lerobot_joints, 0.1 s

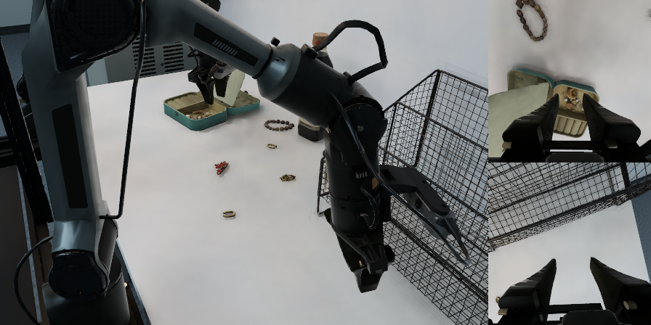R joints -20 95 -59 0 46 -1, 315 -412 89, 17 -6 -98, -34 -94 0, 59. L joints -13 112 -80 -3 58 51, 380 202 77, 6 -1 -100, -89 -45 -5, 39. Camera -8 -715 507, 38 76 -53, 89 -45 0
{"right_j1.pos": -20.3, "right_j2.pos": 95.1, "right_j3.pos": -58.5, "right_j4.pos": -0.2, "right_j5.pos": 45.9, "right_j6.pos": -1.0, "right_grip.pos": 59, "left_j1.pos": -13.5, "left_j2.pos": 111.5, "left_j3.pos": -79.9, "left_j4.pos": -3.5, "left_j5.pos": 58.2, "left_j6.pos": 50.9, "left_grip.pos": 39}

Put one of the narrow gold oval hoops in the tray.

{"right_j1.pos": -20.3, "right_j2.pos": 95.1, "right_j3.pos": -58.5, "right_j4.pos": -0.2, "right_j5.pos": 45.9, "right_j6.pos": -1.0, "right_grip.pos": 60, "left_j1.pos": -18.0, "left_j2.pos": 116.0, "left_j3.pos": -87.6, "left_j4.pos": -4.5, "left_j5.pos": 60.4, "left_j6.pos": 43.1, "left_grip.pos": 39}
